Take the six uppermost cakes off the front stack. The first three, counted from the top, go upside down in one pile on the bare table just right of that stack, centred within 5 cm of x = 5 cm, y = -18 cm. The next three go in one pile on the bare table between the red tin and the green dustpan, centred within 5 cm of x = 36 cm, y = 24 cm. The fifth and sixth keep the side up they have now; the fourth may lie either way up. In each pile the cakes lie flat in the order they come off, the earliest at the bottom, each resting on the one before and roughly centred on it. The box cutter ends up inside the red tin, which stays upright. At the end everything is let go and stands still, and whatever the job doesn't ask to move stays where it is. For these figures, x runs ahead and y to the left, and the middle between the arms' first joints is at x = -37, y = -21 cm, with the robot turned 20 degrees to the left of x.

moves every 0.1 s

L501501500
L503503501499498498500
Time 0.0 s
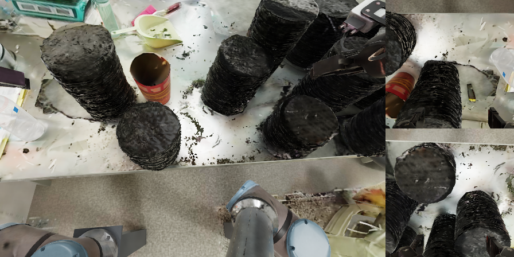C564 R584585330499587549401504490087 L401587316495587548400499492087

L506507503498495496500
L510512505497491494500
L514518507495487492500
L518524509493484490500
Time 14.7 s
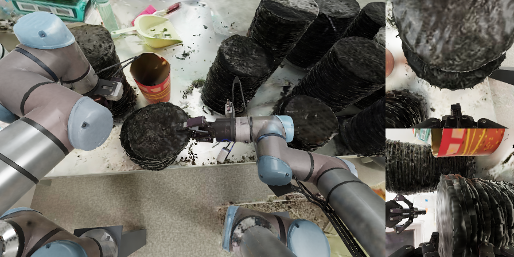C564 R492639314406533511532595496049 L436636323500600500486500401000

R497481501
R496480501
R497483501
R499486501500500500460
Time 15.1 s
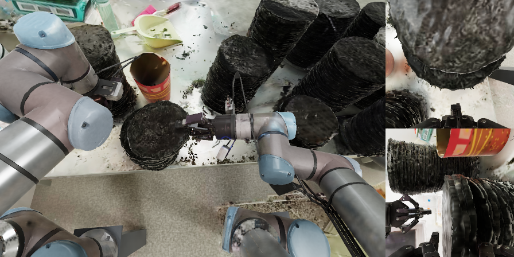C564 R491635314406533511532595496049 L436636323500600500486500401000

R501490500500500500460
R501493500500500500460
R501495500
R501491501500500500467
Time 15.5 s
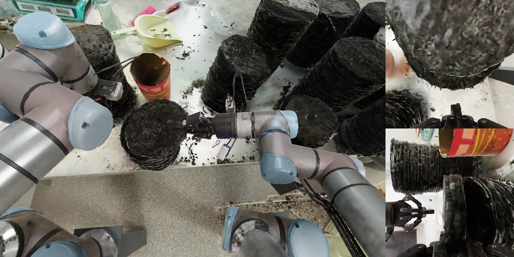C564 R491633314406533511532595496024 L436636323500600500486500401000

R501486501500500500474
R501481501500500500477
R501480501500500500477
R501484501500501500478
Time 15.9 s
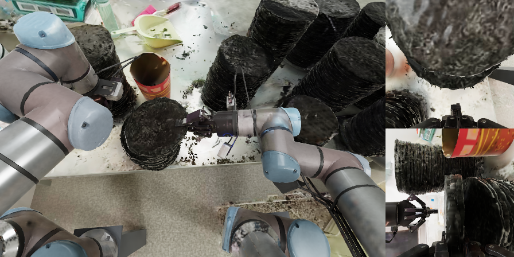C564 R491629314406532511532595496020 L436636323500600500486500401000

R501489501501501500479
R501493501501501500479
R501496501
R500498501500500500480
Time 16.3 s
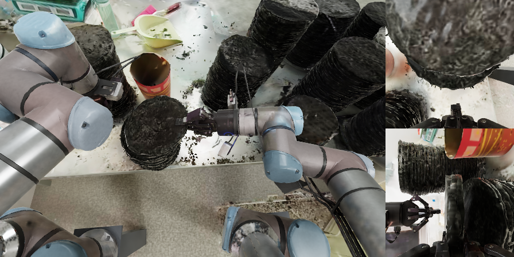C564 R491627314406532511532595496019 L436636323500600500486500401000

R500498501500500500481
R500499501500500500481
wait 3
R508496504500502497490
R529487512498508490490
R557476517495517481490
R584464515491526472490
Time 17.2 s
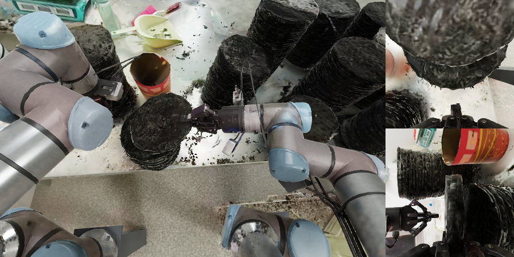C564 R497625317409539516539592492019 L436636323500600500486500401000

R601457505489534467490
R601457491487537467490
R584464483489533472490
R557475483492524481490
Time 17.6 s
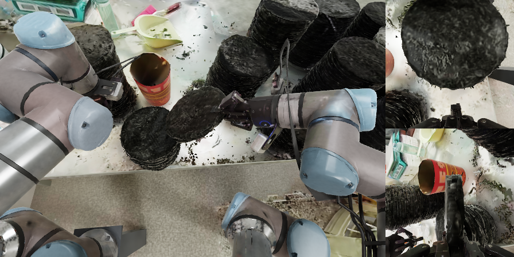C564 R520615317430563534556578471019 L436636323500600500486500401000

R534485487495515488490
R518492492497508494490
R509496496499504497490
R504498498
